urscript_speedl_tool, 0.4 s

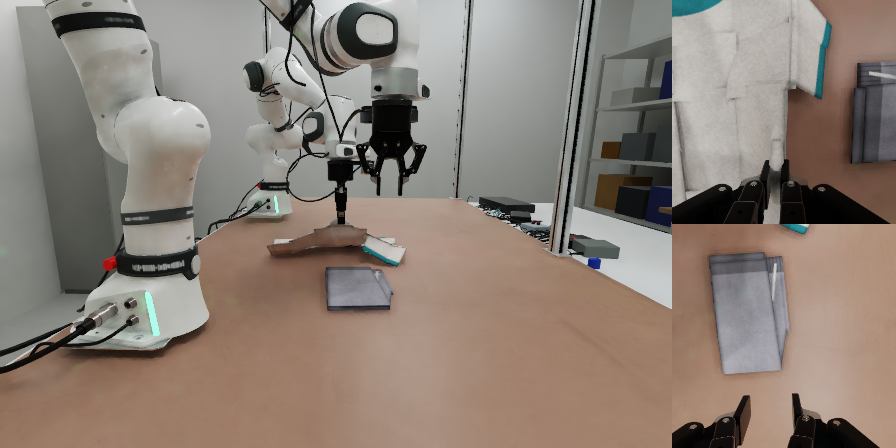R 107 94 759, 0 100 0, 100 0 -2, 40. L 15 223 1084, 1 99 -13, 2 -13 -99, 12. Camera 340, 0 21 98, 100 0 0

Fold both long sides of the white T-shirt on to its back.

speedl(in_tool([0.000, 0.000, 0.000, 0.00, 0.00, 0.00]), a=5) # right
rq_move(141) # right
speedl(in_tool([-0.001, -0.106, -0.032, -0.65, 0.00, 0.00]), a=5) # left
rq_move(255) # left
